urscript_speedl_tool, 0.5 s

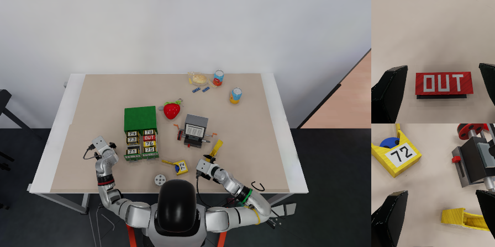R 97 1009 375, -52 61 60, 42 -42 80, 71. L -387 1020 451, -49 67 56, 76 1 65, 72. Camera 1107, 2 86 51, 100 -2 0

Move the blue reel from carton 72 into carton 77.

speedl(in_tool([0.021, -0.048, 0.053, 0.63, -0.12, -0.36]), a=5) # right
rq_move(9) # right
speedl(in_tool([0.000, 0.000, 0.000, 0.00, 0.00, 0.00]), a=5) # left
rq_move(32) # left
